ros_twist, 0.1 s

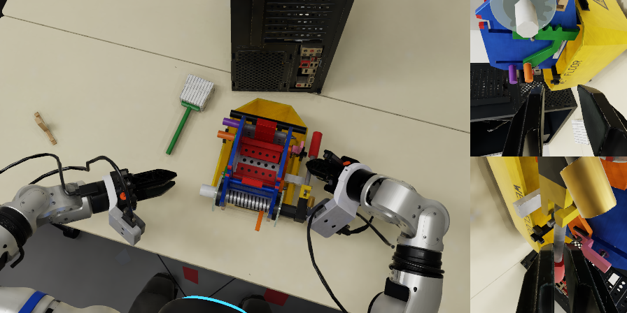R 357 -77 162, 32 64 -70, 4 72 69, 7. L 268 145 147, 57 -78 -26, -24 14 -96, 27. Camera 81 -28 942, 31 10 -95, 30 -96 0

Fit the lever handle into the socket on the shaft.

right_twist: {linear: {x: 0.000, y: 0.000, z: 0.000}, angular: {x: 0.00, y: 0.00, z: 0.00}}
right_gripper: {position: 0.000}
left_twist: {linear: {x: 0.000, y: 0.000, z: 0.000}, angular: {x: 0.00, y: 0.00, z: 0.00}}
left_gripper: {position: 0.026}
